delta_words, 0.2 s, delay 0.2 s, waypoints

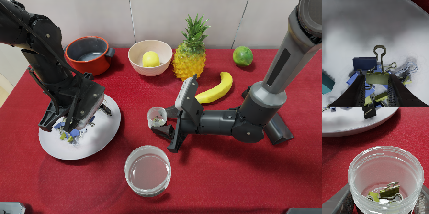R -9 433 268, -84 44 31, 35 1 94, 51. L -204 384 247, 1 100 -7, -29 -6 -95, 19. Camera 458, -1 81 59, 100 1 0

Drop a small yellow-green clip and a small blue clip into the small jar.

R right 0 tipaway 0 close 5 L right 1 up 4 away 5 tipaway 1 ccw 1 tipright 1 close 6
